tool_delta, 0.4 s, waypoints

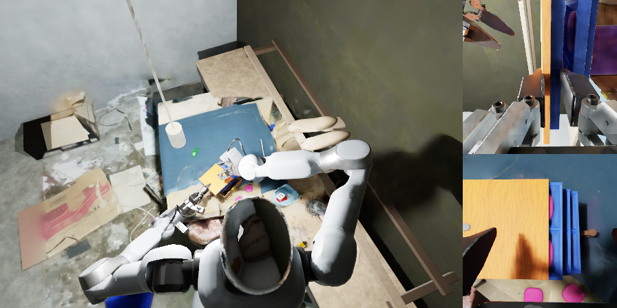R -44 1131 569, -35 84 42, 71 -5 71, 98. L -126 1194 504, 71 -6 70, 4 100 4, 16. Camera 1342, -1 87 50, 100 2 0

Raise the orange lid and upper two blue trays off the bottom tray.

R500500500500500500500 L499510499500500500525
